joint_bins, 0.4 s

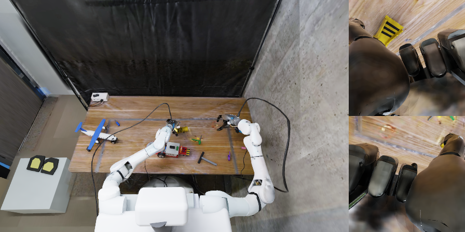R joints -51 -66 11 -102 -8 -2 50, 554 -377 249, -4 34 -94, -98 16 10, 66, tips -35 -124 241, -33 -202 243, -7 -144 142, 13 -146 138, 32 -150 128. L joints 18 16 62 -94 57 37 -44, 601 -79 94, 1 -12 -99, 100 -1 2, 77, tips -43 126 234, -44 217 234, -12 152 144, 5 158 133, 24 162 123. Camera -106 -29 1373, 55 -2 -83, -2 -100 2

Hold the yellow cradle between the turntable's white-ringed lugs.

128 128 128 128 128 128 128 182 128 128 128 128 128 128 128 128 128 128 128 128 128 128 128 127 104 122 167 115 120 156 214 128 128 128 128 128 128 128 128 128 128 128 128 128 128 128
